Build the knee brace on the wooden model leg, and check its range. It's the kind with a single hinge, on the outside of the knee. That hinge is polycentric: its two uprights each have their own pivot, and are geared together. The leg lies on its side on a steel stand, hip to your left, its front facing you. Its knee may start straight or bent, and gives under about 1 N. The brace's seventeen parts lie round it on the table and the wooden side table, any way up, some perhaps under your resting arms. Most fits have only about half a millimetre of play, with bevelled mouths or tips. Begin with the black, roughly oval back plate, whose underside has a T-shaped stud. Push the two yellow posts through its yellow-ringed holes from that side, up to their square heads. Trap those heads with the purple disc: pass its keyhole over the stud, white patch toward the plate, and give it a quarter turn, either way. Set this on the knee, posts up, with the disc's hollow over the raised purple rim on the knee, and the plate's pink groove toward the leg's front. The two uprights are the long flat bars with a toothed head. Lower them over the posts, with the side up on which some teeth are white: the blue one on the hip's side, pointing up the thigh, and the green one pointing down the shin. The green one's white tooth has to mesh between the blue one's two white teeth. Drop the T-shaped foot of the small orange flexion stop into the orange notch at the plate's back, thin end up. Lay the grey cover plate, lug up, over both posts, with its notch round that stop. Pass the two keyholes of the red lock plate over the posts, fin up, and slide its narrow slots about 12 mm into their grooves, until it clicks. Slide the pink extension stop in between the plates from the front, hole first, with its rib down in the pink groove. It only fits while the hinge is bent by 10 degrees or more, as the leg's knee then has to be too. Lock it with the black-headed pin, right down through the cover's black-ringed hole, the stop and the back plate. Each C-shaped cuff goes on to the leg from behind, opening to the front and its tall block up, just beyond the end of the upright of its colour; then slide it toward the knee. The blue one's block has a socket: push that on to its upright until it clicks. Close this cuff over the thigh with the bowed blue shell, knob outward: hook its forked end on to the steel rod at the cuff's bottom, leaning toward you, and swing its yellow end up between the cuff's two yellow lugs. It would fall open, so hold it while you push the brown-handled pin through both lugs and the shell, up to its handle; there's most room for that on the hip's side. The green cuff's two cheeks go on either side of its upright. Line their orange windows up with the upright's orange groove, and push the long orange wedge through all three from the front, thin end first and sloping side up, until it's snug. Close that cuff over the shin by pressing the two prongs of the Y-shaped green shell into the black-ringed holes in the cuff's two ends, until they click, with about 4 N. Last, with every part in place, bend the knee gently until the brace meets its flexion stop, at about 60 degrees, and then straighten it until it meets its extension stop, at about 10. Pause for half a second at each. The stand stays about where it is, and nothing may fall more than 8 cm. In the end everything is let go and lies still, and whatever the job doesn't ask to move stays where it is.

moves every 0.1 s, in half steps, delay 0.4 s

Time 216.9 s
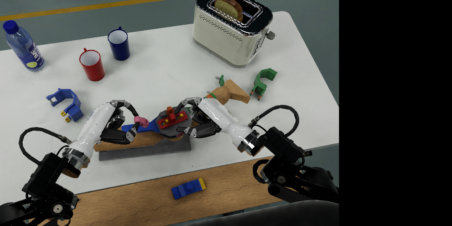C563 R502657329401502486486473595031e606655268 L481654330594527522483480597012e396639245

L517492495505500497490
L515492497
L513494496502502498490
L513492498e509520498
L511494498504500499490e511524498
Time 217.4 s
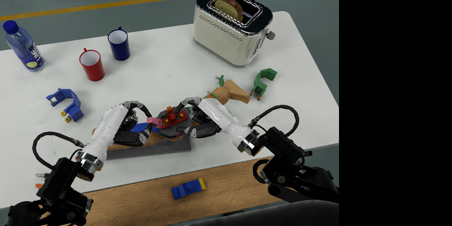C563 R502658329401502486486473595031e606655268 L488652328594524523483475595012e399644247

L511496496
L506496499
L504496501
L500496500
hold
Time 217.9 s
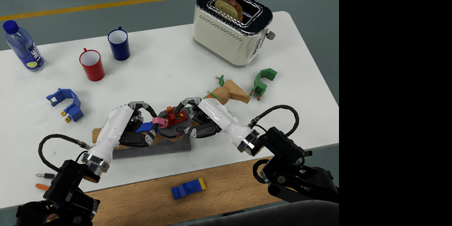C563 R502658329401502486486473595031e606655268 L491651327595523523484474595012e401647247

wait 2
R488502498
R478502496
R476498496498500502500
R484498497
R486498497
R488500498
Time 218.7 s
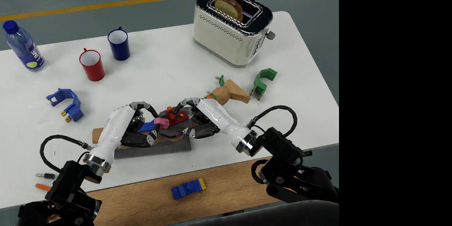C563 R500658329401503487486473595031e605656268 L491650327595522523484474595012e402647248

R488500498
R488500498500500502500
R486498497
R488500498
R494498499500500502467
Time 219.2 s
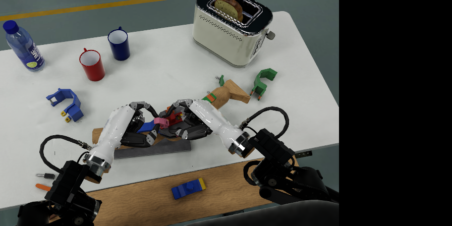C563 R497658328401503487486474596031e602657269 L491650327595522523484474595012e401647247

R498500502498500502467
R498500500498500502483
R500500500500500500483
R500500498500500500483
hold
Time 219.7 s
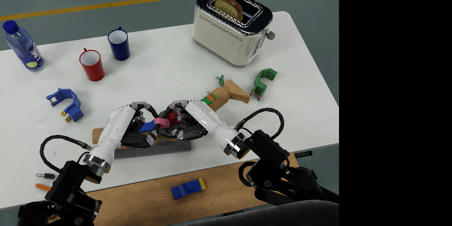C563 R495658328401501487487475596021e600658270 L491650327595522522484474595012e401647247

hold
hold
hold
L500500500502500500520
L500500502502500500520
L500502502500500500512
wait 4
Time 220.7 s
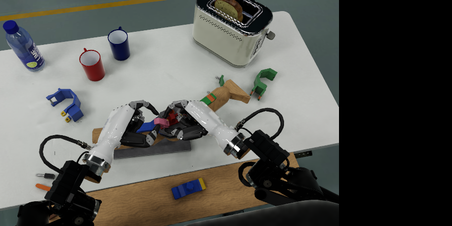C563 R495658327401501487487475596021e601658270 L491650328595522523484473595023e401647247

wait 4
R509482504500494512490
R517464505501488525490
R529476510501486527490 L471494492
R531488508501484529490 L446486486500500498500
R521500508499494516490 L456490494e479496459
R519514508499494518490 L498502498506496489500e512538478
R525516507500486531490 L525508499511496474500
R527534509499486528490 L535516500510498469500
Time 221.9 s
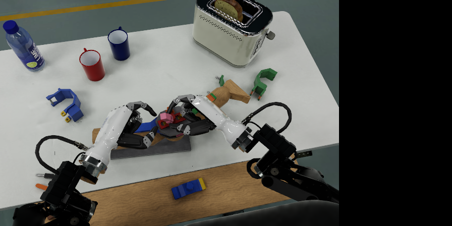C563 R499651328405481475481470594021e602658268 L486649326595521522484473595023e401648245

R519536508498490522490 L532516502507498475500
R509526506499494514490 L524510501505498483500e547562478
R502510502499498506490 L520506502504498491500e545556478
L515506505501498492500
L515502505501498494500
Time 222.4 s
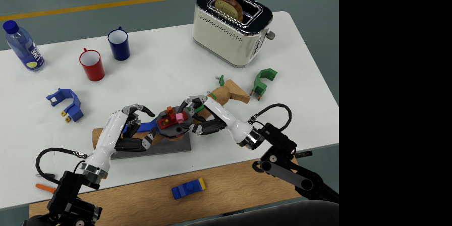C563 R505657329414462465478466592021e600661266 L490650326597501525477469592023e405657240

Re491510492 L511500504
Re490512490 L512500502501500496500e531528486
L510498502503500496500e534532480
L507502503501498494500
L509500504
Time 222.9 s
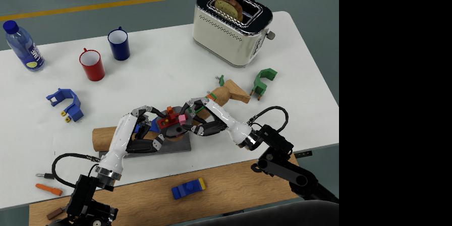C563 R505658330416460465478465591021e598662266 L495651326596495526474469591023e413666238

L506498503
Le509508496
Le507506493
hold
hold
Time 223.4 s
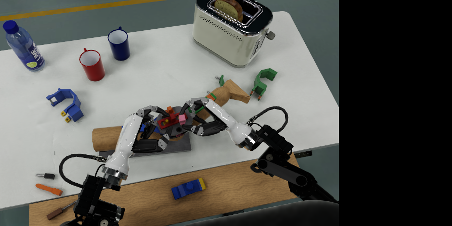C563 R505658330416459465478466591021e597663265 L498651327596492526473469591023e418671236

hold
L511500504
L521498506500500498500
L524496504
L514498503e523512498
L512498502e522512494
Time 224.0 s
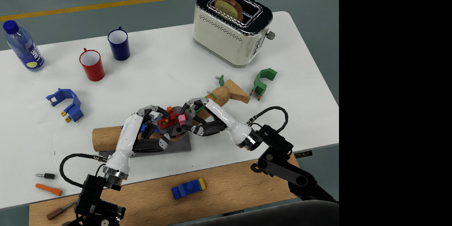C563 R505658330416459465478466591021e597664265 L498651327596492526473469591023e420672236

L511500504499500496500
L513498505
L514498503
L514498503
L510498502
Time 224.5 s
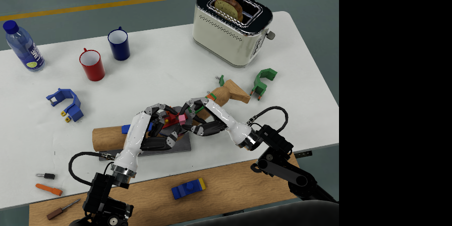C563 R505658330416459465478466591021e597664265 L503651328596491526473469591023e425674237

L504498501500500498473
L500498500502500498473
L500498500500500500490
L500500500500500500490
L500500500500500500490
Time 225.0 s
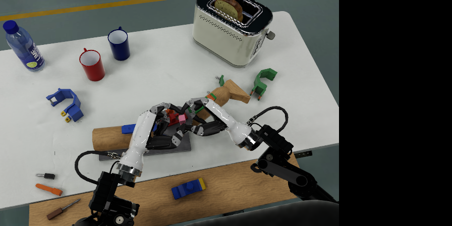C563 R505658329416459465478466591021e597664265 L505651329596490526472469591013e427674238

hold
hold
hold
hold
R502500502500500500520
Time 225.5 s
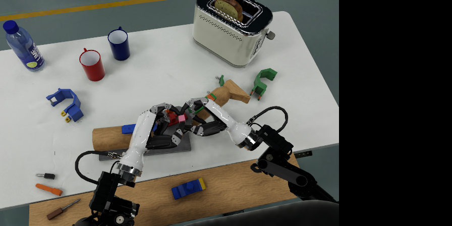C563 R505658329416459465478466591021e597664265 L505651329596490526472469591013e427674238

R502500502500500500520
R500500500500500500512
hold
hold
hold
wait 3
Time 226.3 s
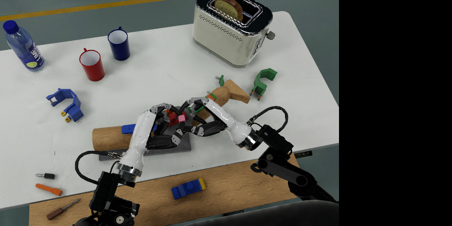C563 R505658330416459465478466591031e597663265 L505651329596490526472469591012e427674238

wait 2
R526508511
R555516523500502500500
R547514523
R538486515500510502500 L502504498502504509490
R544460512499516504500e520500467 L503510496507508516490
R547460511497518504500e524500462 L501512496507510518490
R544464506495516503500 L502516498506510522490
R549458509495518503500 L502516498508510524490
R545460509498518502500 L501516496508510522490
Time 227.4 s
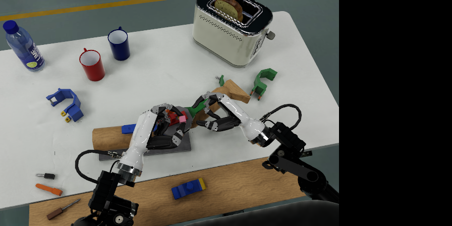C563 R517655335414458471486465592031e601662262 L506651328597494523477466591012e425673239

R547462509498518502500 L501516496508510522490
R551460510498520502500 L500518498508510524490
R549464509498518500500 L500516498508510522490
R549466509496518499500 L500516498508510522490
R555466512498520502500e515490472 L501516496508512524490
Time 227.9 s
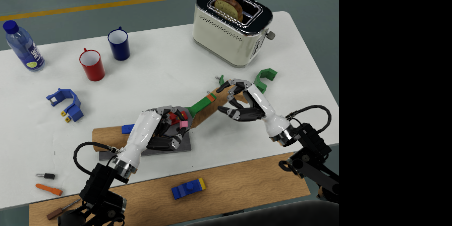C563 R529643337412454486502467594031e607659254 L507656327598512513493457590012e420669242

R551468510498518502500e511492474 L501514496508510522490
R553474512496520499500 L500516498508510522490
R557474513498520498500 L502518498508512524490
R555476512498518500500 L500514500508510522490
R558480515498520498500 L500516498510510522490
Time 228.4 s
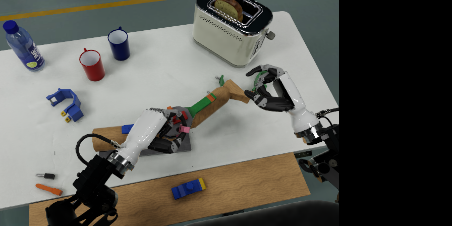C563 R543632341412453502520468593031e613656248 L508660326595531506511451587012e415664246

R559484513499520496500 L501518496510510524490
R553488512496518497500 L500516498506510522490
R527496507496508499500 L500516498508512524490
R506502501 L501522496512514531490
L501522496512516533490
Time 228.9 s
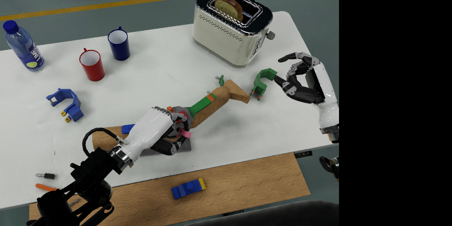C563 R558625344413454519536467587031e616653244 L509665324587550499530449581012e413659250

L503522496512516533490
L500510500506508520490
L500510498505508515490
L500514498508510520490
L500514498508508522490
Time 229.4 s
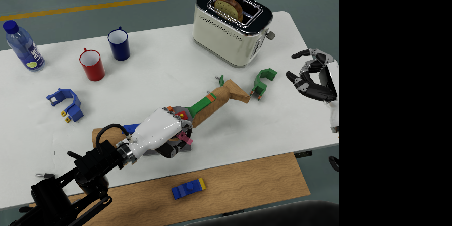C563 R561624345414455523539468586031e618651242 L510671322570572494553453571012e411653255

L500506500504504511490
L500504498502506509490
L500510498504508513490
L502510498505508515490
L504510499505508515490
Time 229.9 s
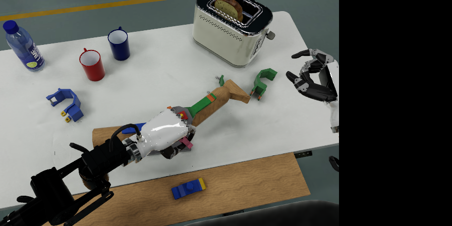C563 R561624345414455523539469587031e618651242 L510674322558581494564459565012e411649259

L502506498504506511490
hold
hold
hold
hold
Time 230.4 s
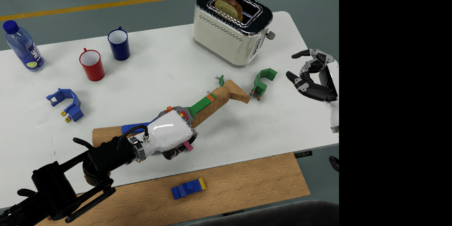C563 R561624345414455523539469587031e618651242 L511676321548588494573464559012e412646262

L502510498506506513490
L503520494511512529490
L507520493512516531490
L507518493512518531490
L505520497510516532490
L507520497511514530490
L506510499507510518490
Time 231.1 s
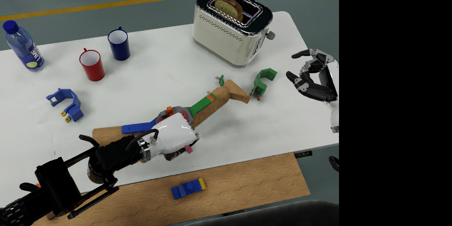C563 R561624345414455523539469587032e618651242 L511680320533594496582474551012e414642266

L501504506505506507490
L493504515503502505490
L496504511501502504490
L498502512503502505490
L498502512503502505490
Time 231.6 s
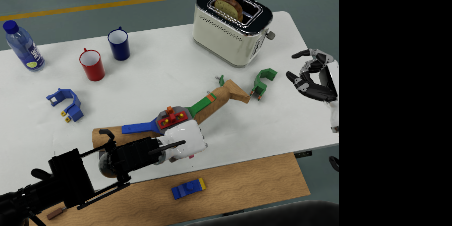C563 R561624345414455523539469587032e618651242 L511685320512599501591488540012e418637271

L496502511501502504490e504480509
L496502509501502504490e504478509
L497498507
hold
hold
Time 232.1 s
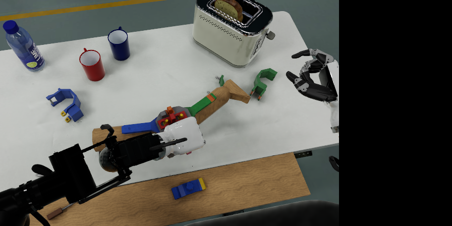C563 R561624345414455523539469587032e618651242 L510686322508600502592492539012e419635272

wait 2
L499500506
L496500509
L496500511
L496500509
L496500509
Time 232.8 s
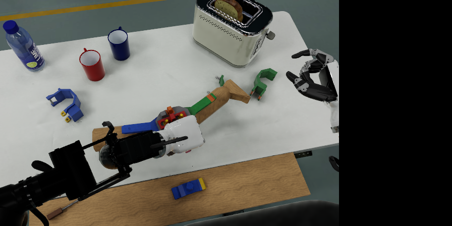C563 R561624345414455523539469587032e618651242 L510686324507600503592493538012e420633273

L496500509
L496500511
L496500511
L496500511
L495500513e505486505
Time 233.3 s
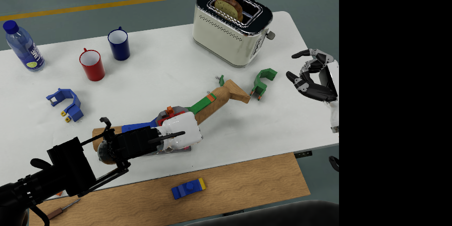C563 R561624345414455523539469587032e618651242 L508686326507600503592493538012e420632274

L495500513e505486505
L493500515
L497500507
hold
hold
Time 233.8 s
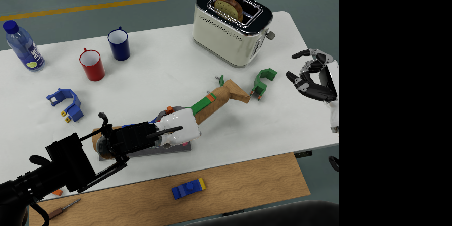C563 R561624345414455523539469587032e618651242 L507686329507600503592493538012e421631274

hold
L500500500
hold
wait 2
L500500500500500500520
L500500500500500500520
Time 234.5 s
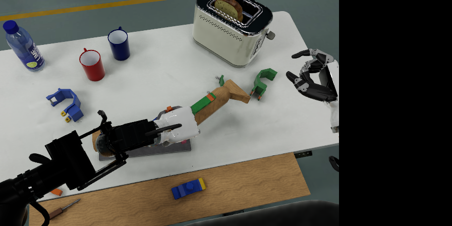C563 R561624345414455523539469587032e618651242 L507686330507600503592493538012e421630275

L500500500500500500512
hold
hold
hold
hold
hold
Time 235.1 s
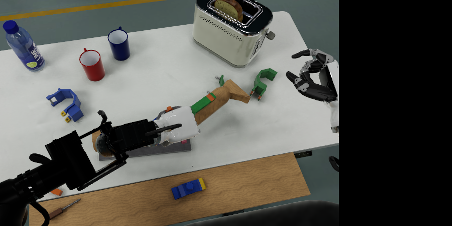C563 R561624345414455523539469587032e618651242 L507686330507600503592493538023e420629274

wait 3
L488470498498498500500
L478438496498496500500
L454452497500488498500
L436486492499480496500
L429504487494478497500
L430506485494480497500
L429506487495480495500
L429510487494478497500
L431512487494478497500
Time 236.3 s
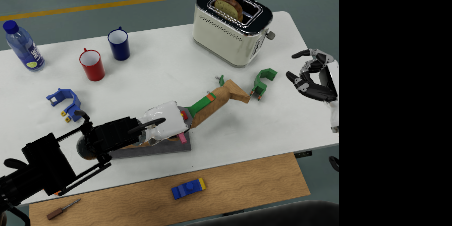C563 R561624345414455523539469587032e618651242 L495678328508600502587492549023e411626268

L429512487494480497500
L429512487494480497500
L431512487495478495500
L431514487495478495500
L431516487494480497500
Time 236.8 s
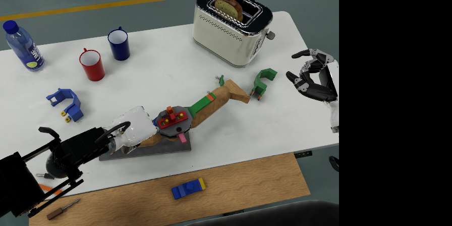C563 R561624345414455523539469587032e618651242 L477680325511599499576492564023e400626257

L431518487496480497496
L431518487496478497500e481504452
L434520485494478497500e482504454
L432522485493480497500
L432522485494480497500
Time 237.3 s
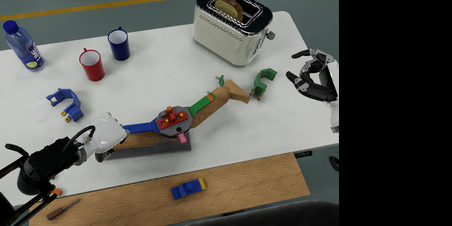C563 R561624345414455523539469587032e618651242 L460683322515599498563492578023e393625245

L431522487496478497500
L431524487494478497500
L431524487494478497500
L433524487494480497500
L431528487494480497500
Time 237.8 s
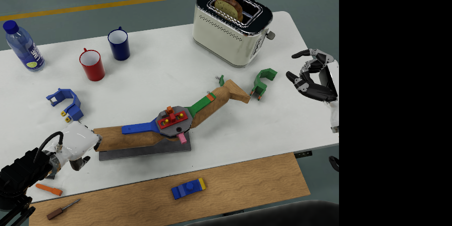C563 R561624345414455523539469587032e618651242 L443688319518598497547494588023e389624235

L432530485494480497500
L434528485494480497500
L434530485494480497500
L437530486496482497500
L447526488496484497500
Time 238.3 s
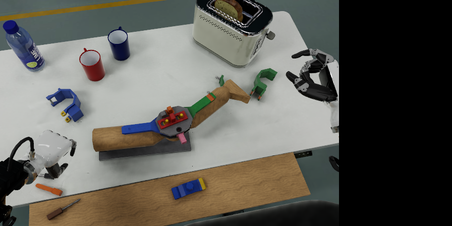C563 R561624345414455523539469587032e618651242 L425694316522598497530496595023e388623228

L459520490496486499500
L473522493498492500500
L483524495498494500500
L489526494
L493520497500496498500
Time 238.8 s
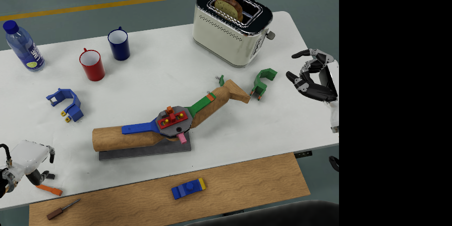C563 R561624345414455523539469587032e618651242 L412701314524597497516499599023e388622225

L493518497
L493516497
L494514497498498500500
L494514497
L494514497498498500500
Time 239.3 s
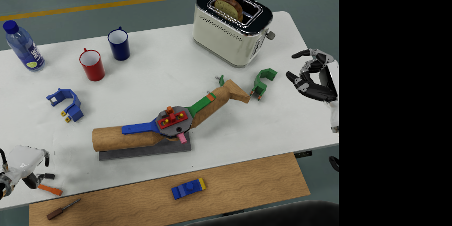C563 R561624345414455523539469587032e618651242 L408705313525597498512499599023e388624225

L498508498
hold
hold
hold
L500508500
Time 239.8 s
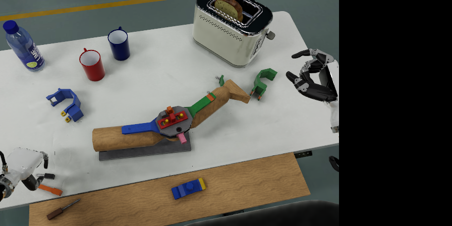C563 R561624345414455523539469587032e618651242 L407708312525597497511500599023e388625225

L502514498500498500500
L502516498
L502516498
L500516500500498500500
L500512500
L502512498
L500514500500498500500
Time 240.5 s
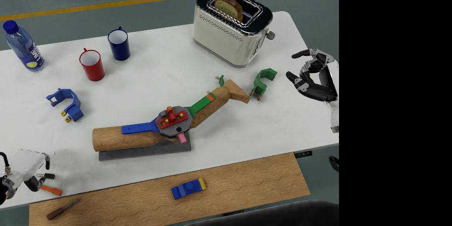C563 R561624345414455523539469587032e618651242 L407711312525597497510500599023e388627226

L500516498
L502514498
L500512500500498500500
L500508500
L500508500
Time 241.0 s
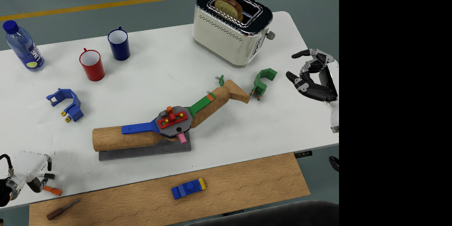C563 R561624345414455523539469587032e618651242 L407714312525597498509500600023e389629227

L500508500
L498506500
L498504500500500500477
L500502500500500500477
L500502498500500500490
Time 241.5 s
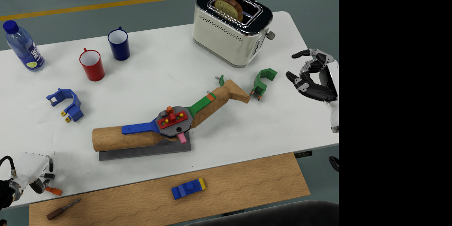C563 R561624345414455523539469587032e618651242 L408716312526597498508500600023e389630228

L500502498500500500490
L500502498500500500490
hold
hold
hold
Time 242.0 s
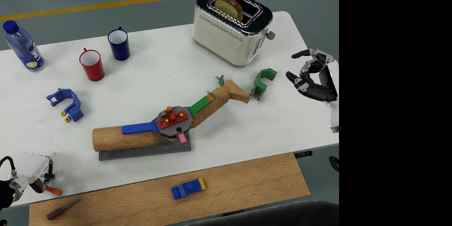C563 R561624345414455523539469587032e618651242 L407717312526597498507500600013e389630227

hold
R484504497506496491500 L506472501498500498490
R469510492512492482500 L513442505497500495490
R475506493511494484500 L508440512
R477504494511494486500 L526454513500502492490
R471508492512492482500 L548460513497502483490
R467508494512492480500 L557454519497504481490
R480502496508494489500 L532470512500502490490
R481502494508494489500 L536470513500502490490
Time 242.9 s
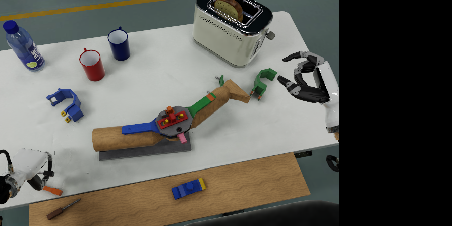C563 R556626344408463516532459586032e618650244 L411709312529596496508502600013e388626226

R471510492512492482500 L551464512497502485490
R467508492514490480500 L560456517497504483490
R482502497508494489500 L536472513498502489490
R480502496509496487500 L536470513500502490490
R469508492512492482500 L550462514497502485490
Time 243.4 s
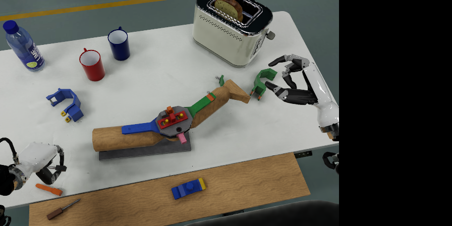C563 R549629342403478506517446583032e618649247 L424700315542590491510505599013e388625228

R467506492514490480500 L562456516497504481490
R480502496508496489500 L537472511500502490490
R480502496508496489496 L535472511498502489490
R471508492512492482500 L550462514495504485490
R467506492512490480500 L560456517497504483490
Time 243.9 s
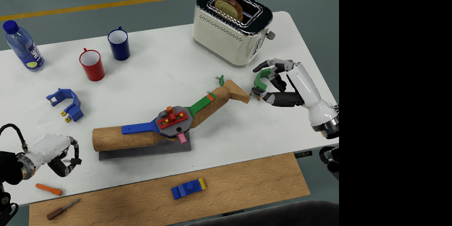C563 R542632340400493498503437578032e619648251 L437692317554583487513507599012e389626232

R481500494508494489500 L536472513500502490490e504514511
R480500496508494489500 L537472511500502490490e506514513
R471508492512492482500 L551466510495502485490
R467506492514492480500 L561458514495504481490
R481502494508494489500 L537470511500502490490
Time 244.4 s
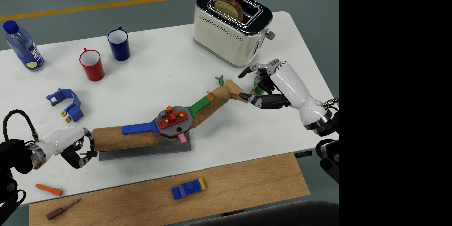C563 R536633338400505492491432573032e619646255 L448684320562576483517509598012e390627236

R478500496508494489500 L535472511500502490490
R471508492512492482500 L551462512497502483490
R467506492514492480500 L560456515495502483490
R478500496508494489500 L535472511498502489490
R478500496508494489500 L537472511500504490490
